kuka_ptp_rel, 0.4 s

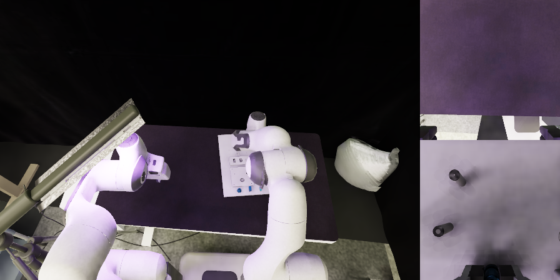R joints 1 45 1 -101 0 146 43, 657 -229 23, 0 0 -100, 8 -100 0, 11. L joints -1 -39 0 -159 1 120 46, 328 243 305, 0 1 -100, -5 -100 -1, 78. Camera -102 -42 1215, 56 3 -83, 2 -100 -3

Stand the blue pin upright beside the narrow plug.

R: PTP_REL {A1 -0.03, A2 -1.63, A3 0.04, A4 -0.87, A5 0.00, A6 -0.81, A7 -0.48}
R: GRIP(0.0)
